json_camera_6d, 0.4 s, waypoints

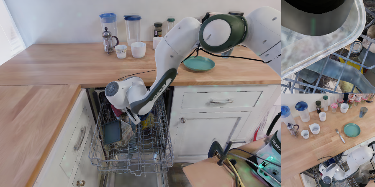R -43 129 957, 23 45 86, -52 -69 50, 20. Camera 470, -2 -80 -60
{"arm": {"position": [-0.043, 0.129, 0.957], "rotation": [-0.822, 0.565, -0.075, -0.521, -0.691, 0.501], "gripper": 0.020}}

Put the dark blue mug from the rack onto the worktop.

{"arm": {"position": [-0.014, 0.053, 0.832], "rotation": [-0.776, 0.616, 0.139, -0.524, -0.751, 0.402], "gripper": 0.000}}
